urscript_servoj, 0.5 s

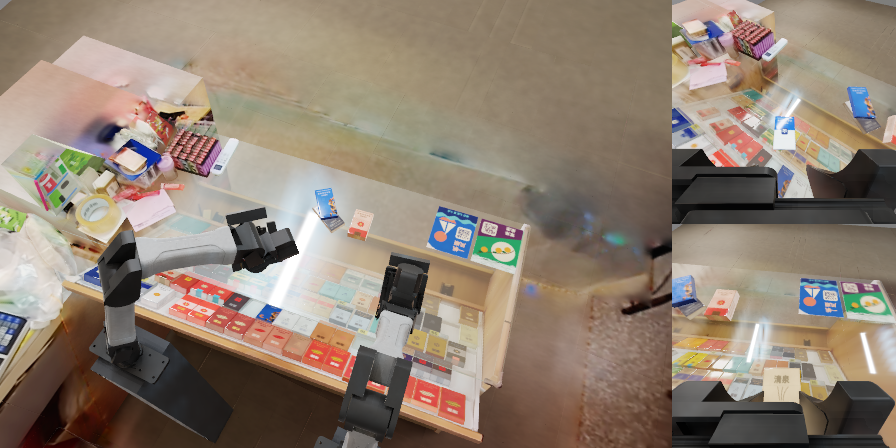R joints 6 99 54 1 -3 -3, 415 -252 39, 70 13 -71, 19 -98 1, 50. L joints -42 110 89 -63 -43 -80, 334 115 104, 52 46 -72, 65 -76 -2, 73. Camera -100 -317 1223, 47 22 -86, 42 -91 0
servoj([0.1090, 1.7316, 0.9361, 0.0109, -0.0487, -0.0560]) # right
rq_move(84) # right
servoj([-0.7365, 1.9132, 1.5460, -1.1035, -0.7566, -1.3956]) # left
rq_move(4) # left

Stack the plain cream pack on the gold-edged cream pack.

servoj([0.1120, 1.7530, 0.9354, 0.0144, -0.0481, -0.0541]) # right
rq_move(0) # right
rq_move(6) # left
